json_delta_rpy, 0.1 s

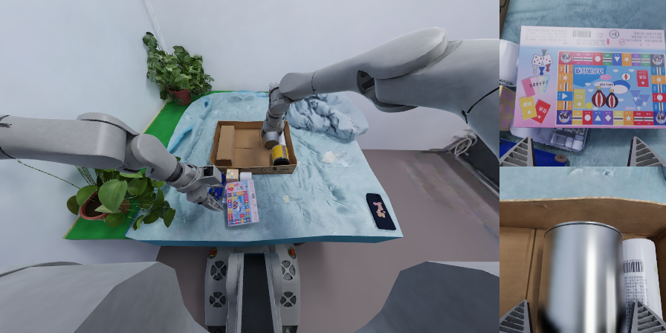R 710 -106 73, 44 -6 -90, 2 -100 8, 93. L 296 141 102, 12 -35 -93, -99 -12 -8, 89. Base. Head 0 54. Camera 50 26 648, 59 -1 -80, 0 -100 1

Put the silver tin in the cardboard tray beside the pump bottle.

{"right": {"grip": 0.82}}
